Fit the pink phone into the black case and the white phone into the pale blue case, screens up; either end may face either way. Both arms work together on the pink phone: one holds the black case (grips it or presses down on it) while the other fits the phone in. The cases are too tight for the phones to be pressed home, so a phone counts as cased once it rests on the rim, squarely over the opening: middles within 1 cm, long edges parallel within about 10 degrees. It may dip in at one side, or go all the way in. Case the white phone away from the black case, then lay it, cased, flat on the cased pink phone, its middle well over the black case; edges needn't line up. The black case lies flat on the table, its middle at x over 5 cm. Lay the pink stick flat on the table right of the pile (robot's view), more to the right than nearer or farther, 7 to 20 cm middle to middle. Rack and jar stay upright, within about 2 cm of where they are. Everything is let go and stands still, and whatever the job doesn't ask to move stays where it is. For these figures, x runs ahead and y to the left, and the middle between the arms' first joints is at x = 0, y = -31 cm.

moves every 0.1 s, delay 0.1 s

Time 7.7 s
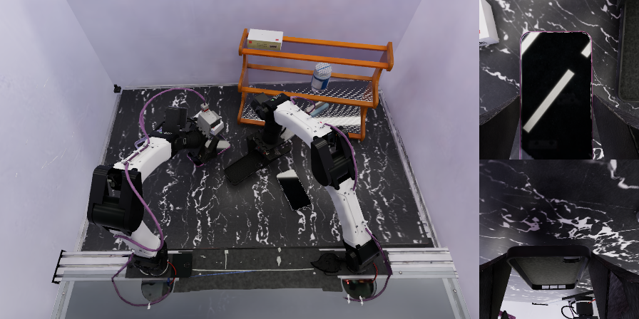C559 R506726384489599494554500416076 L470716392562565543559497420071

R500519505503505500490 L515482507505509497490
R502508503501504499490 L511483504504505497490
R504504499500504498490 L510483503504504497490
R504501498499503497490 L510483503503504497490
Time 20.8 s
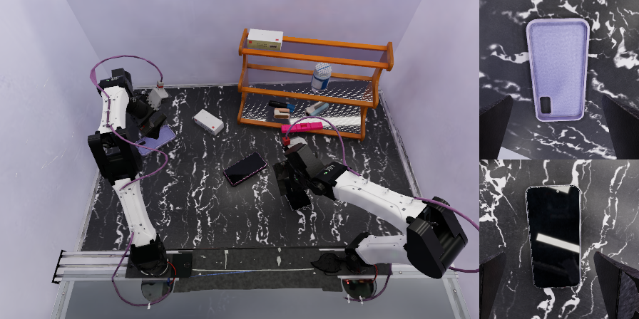C559 R537716358480578559596503529091 L410719414536590523558498419091

R495493507504498501500
R496493507504499501500
R496494507504499501500
R497494506503499501500
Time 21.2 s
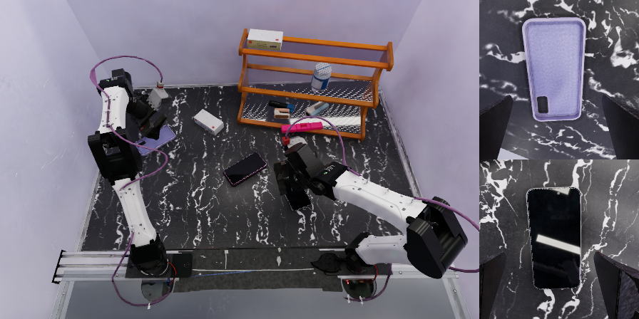C559 R537716359479577560595503530091 L411719414536590522558497419091

R497495505503499501500
R498495505503499501500 L500499502
R497495504503499501500 L500499502
R497495504
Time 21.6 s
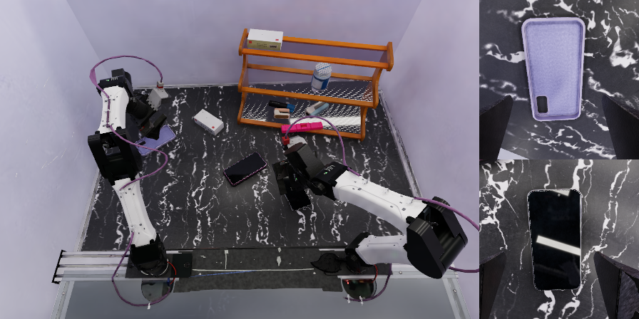C559 R537715359479577560595503530091 L411719414536590522558496419091

R498496504
R498496504
R498505506504497502500 L498510508504499501500
R497515508505494503500 L495519514507497501500
R498523506504494503500 L495528514507498502500
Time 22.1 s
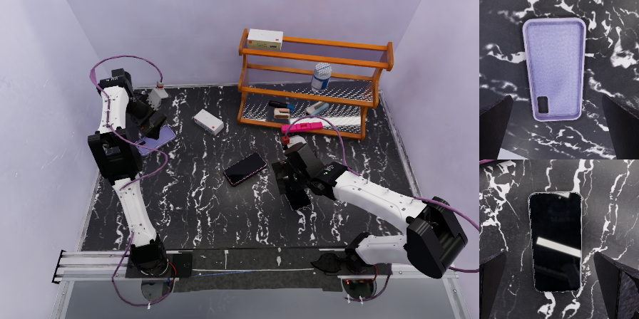C559 R537716360478576561595503531091 L411720414536590523558497419091

R498525504503495503500 L495528512506499502500
R497516503502497501500 L497513505504499501500
R499512501500498500500 L500505497500500500500
R500507501 L501501494
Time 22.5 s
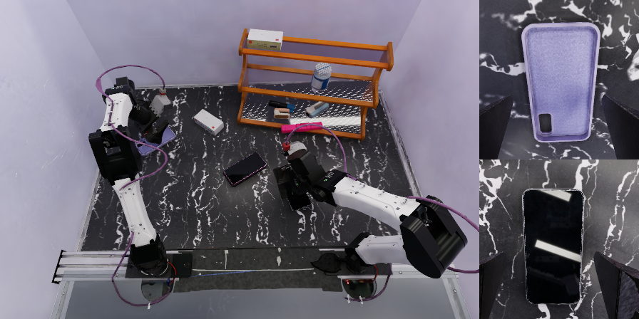C559 R538722360475575562594503534091 L410728415536590524558498419091

R501506500 L501499494
R501506500 L501499495
R501506500 L501499495
R501506500 L501499495
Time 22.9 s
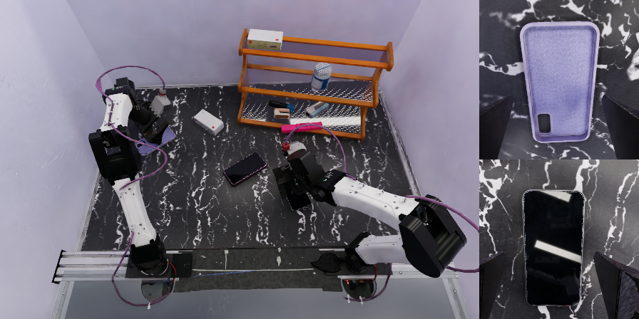C559 R537723360475575562594503534091 L410729415536590524558498419091

R501506500 L501499496
R501506500 L501499496
R501506500 L501499496
R500504499 L501499496
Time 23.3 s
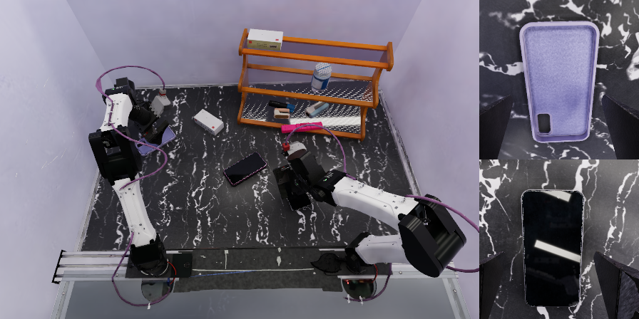C559 R538723360475575561594503534091 L410729415536590524558498419091

L501499496
L501499496
L501499496
L501499496
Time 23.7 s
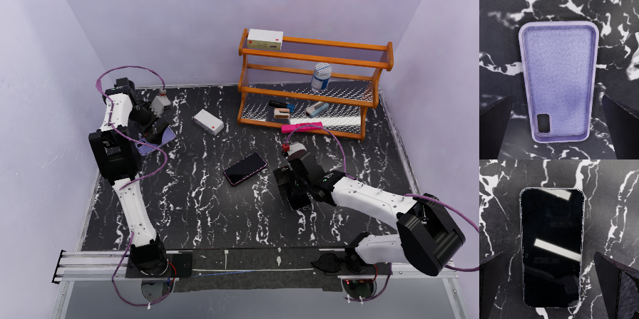C559 R538724360475575561594503535091 L410729415536590523558497419091

L500497498
L500495499
L499494501
L500494501
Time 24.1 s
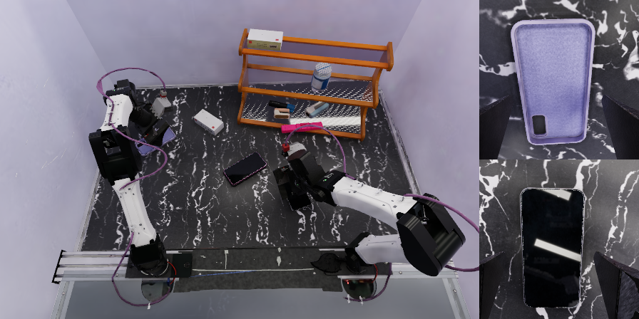C559 R538724360475575561594503535091 L410730413537590522558496419091

L500494501
L499494501
L500494501
L500493501
L499494501
L499494501
L500493501
L500493501
R501506503501502499500 L499499504503498501500
R503512506503505499500 L497504506504497502500
R500517503502502500500 L498514505503499501500
R498518500500500500500 L498517506503500501500
R497512501 L498515507503500501500
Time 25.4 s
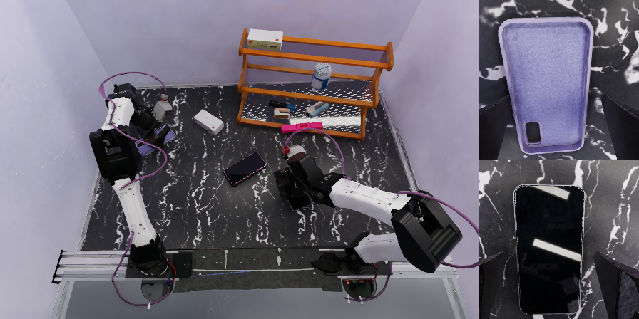C559 R539728360477576561594502534091 L411734412537591520559494419091

R497508503 L498517506
R498508503 L498520505
R498509502 L498523504
R499506501 L499517504
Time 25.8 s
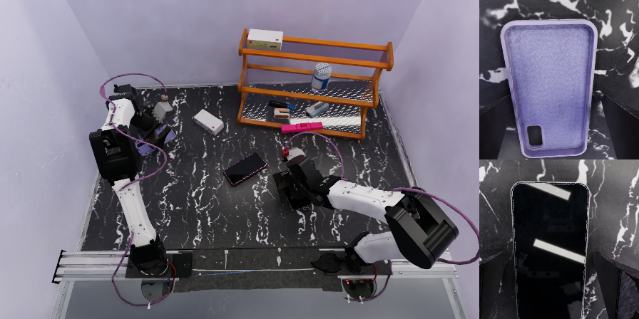C559 R538731360475575562594503534091 L410735413537590523559497419091

R500505498 L499512503
R502505496497501499471 L499512501499500501475
R502505496497501499471 L499512501499500501475
R503505496497501499478 L499512501499500501482
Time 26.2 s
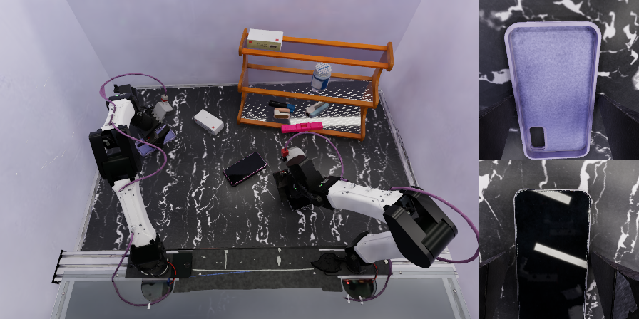C559 R537731361474573563594503535079 L410735414536590524559498419081

R503505496497501499489 L499512500499500500490
R502505496497501499489 L499512500499500500490
R502505496497500499489 L499512500499500501490
R502505496497501499490 L499512500
R502505496497501499490 L499512500
R503488494497501498490 L500494497498500500490
R504470494496501498490 L500475495
R505450493496501498490 L506453490497501500490
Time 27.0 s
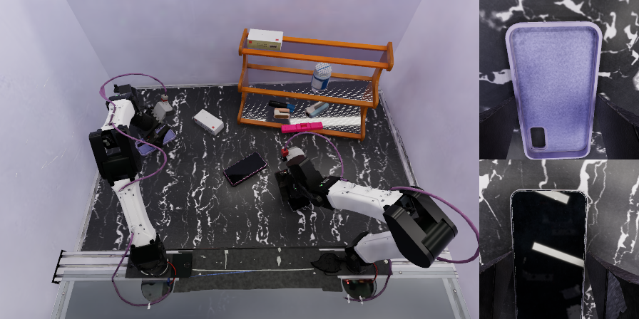C559 R538731360475574562594502535074 L410735413537590524559497419076

R503430496 L511432490499503501490
R499431500 L523443482504506501490
R501444498 L534460471509510501490
R503475496498501499490 L544481452508512502490
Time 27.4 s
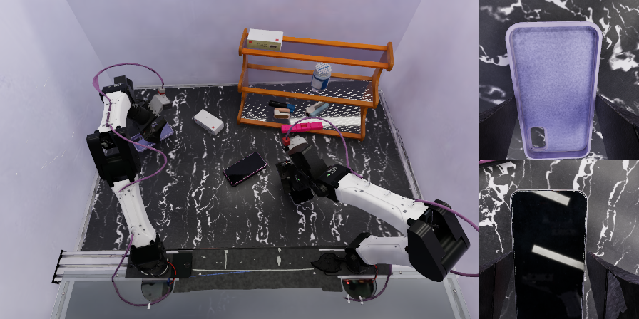C559 R537714361475574562594503535074 L412723409537590521558495419076

R503496496497501499490 L549493448508513502490
L549498450508512502490
R499497501 L548500450507510501490
R499497501 L545501449507509502490
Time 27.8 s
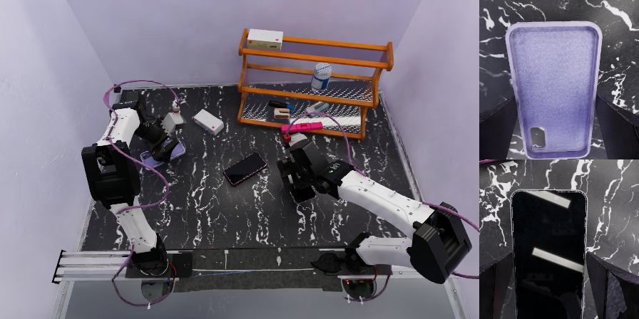C559 R538712360476576561594502535074 L427722387540590516548494413076

R499497501 L544502448506509503490
R499497501 L544502448506509503490
R499497501 L543503447505508503490
R499497501 L542505448505507503490
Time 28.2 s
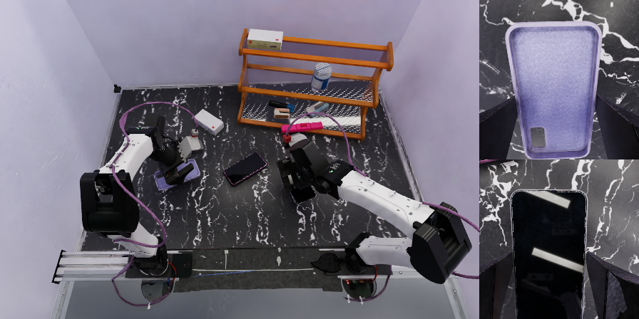C559 R538712360475576560594502535074 L442723366542590512536495407076

R499497501 L541506448504505503490
R499497501 L534512462505504502490
R499497501 L527518475506502502490
R499497501 L515527493504499501490
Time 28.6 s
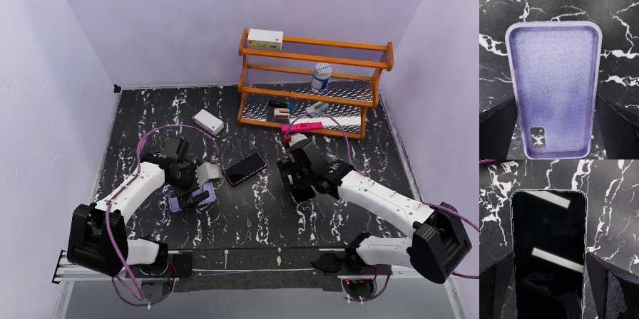C559 R538712360475576560594502535074 L455725347543590508525497403076

R499497501 L507534503503499501490
R500497501 L503529510503498501490
R500497501 L502524510503499501490
R500497502 L502509511504499501490
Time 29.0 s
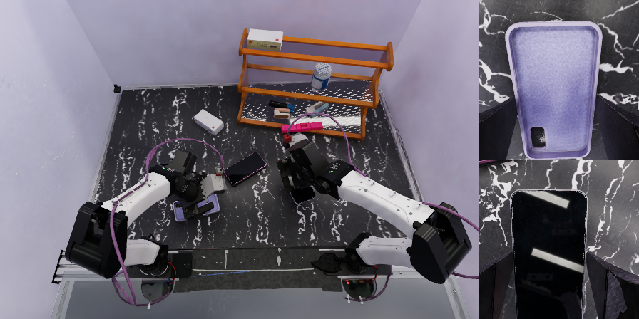C559 R538712359476576560594503534074 L457734342543590506524495403076

R499497502 L502502510503499501490
R492498488500491500490 L501501507502499501516
R485499473499482500490 L501501506501499501516
R475500455499468500490 L501502506501499502514
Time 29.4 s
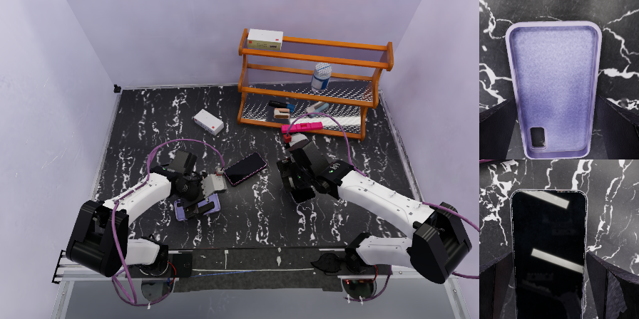C559 R537712359475576560593503536074 L458735344543590508524497403083

R469500441499458499490 L501502506
R454494441502452501490 L500487503
R440488447505449504490 L498472501500499502500
R430489452505449505490 L496449501500500501500
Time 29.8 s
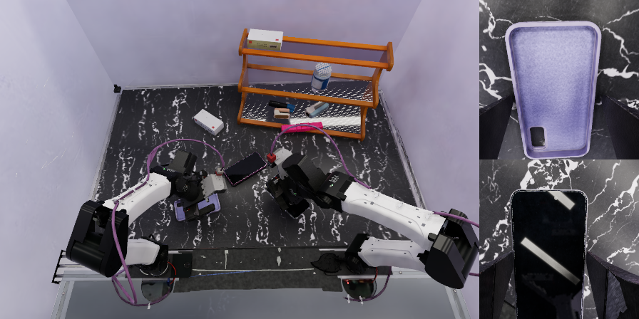C559 R526710344453576546573505568074 L457734343543590507524496403091

R422487457505449506490 L496430504501501499500
R413485464505451507490 L476441509499502499500
R409484469505452508490 L454461510496502499500
R413489471503455506490 L434484511494503500500
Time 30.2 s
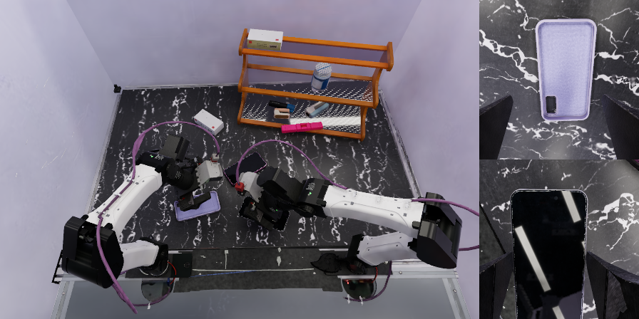C559 R505710330438576518534505594074 L455716347545589511526499403091

R420494472501456503490 L428494513495505500500
R427495474500459503490 L430495518499509500500
R434496476499461502490 L431493522502510499500
R453496482499470502490 L427493522502511502500
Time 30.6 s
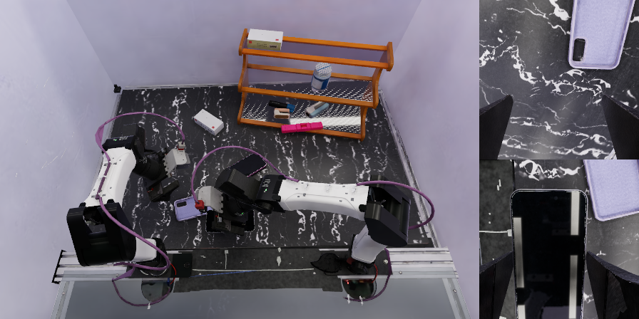C559 R479710324435576493496506600074 L430714353544589509532494405091

R467495486500477502490 L423495520500511504500
R483494493501487503490 L429496517499511503500
R489492499502493504490 L435498513498511503500
R492492500502496504490 L453499508498510502500
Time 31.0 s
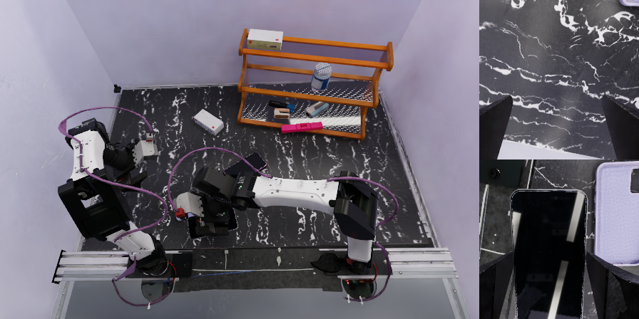C559 R468711322437575482479505598074 L406713361544589511530497405091

R494493499501496503490 L468499504497508502500
R494493499501496503490 L484499503499505502500
R494493499501496503490 L491499505500503501500
R495494499501496503490 L494500503
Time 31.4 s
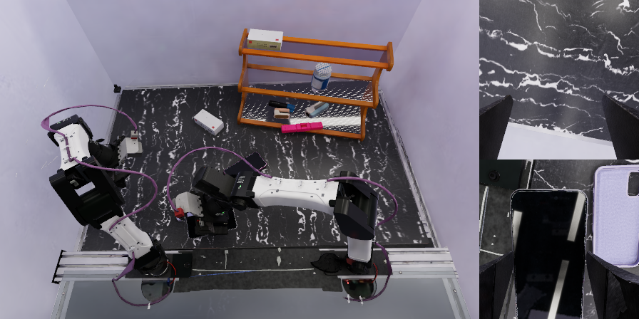C559 R468710322436575482478505598074 L397712364544589510526498403091

R496495499501496503490 L495500502
R496496498500497502490 L496500502
R496496498500497502490 L497500502
R497496498500497502490 L496500502
